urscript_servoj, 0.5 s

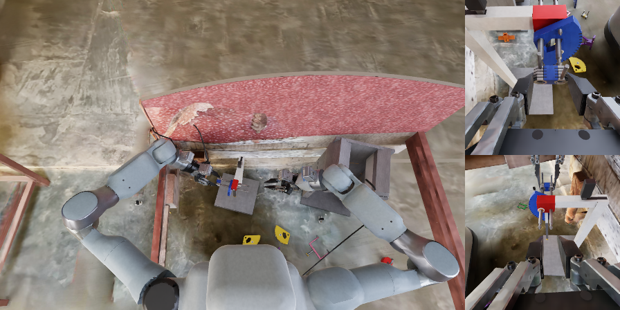R joints 3 13 -43 115 53 -24 -48, 395 -117 466, 14 75 -65, 98 -18 0, 18. L joints 152 38 -100 -86 -49 -2 63, 439 89 387, -19 -68 -71, -96 26 0, 40. Camera 53 30 1549, 40 -1 -91, -1 -100 0
servoj([0.0535, 0.2274, -0.7516, 1.9995, 0.9194, -0.4139, -0.8426]) # right
rq_move(209) # right
servoj([2.6554, 0.6555, -1.7424, -1.5089, -0.8565, -0.0267, 1.0928]) # left
rq_move(155) # left

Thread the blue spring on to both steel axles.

rq_move(207) # right
servoj([2.6277, 0.6788, -1.6970, -1.5270, -0.8850, -0.0216, 1.0559]) # left
rq_move(255) # left
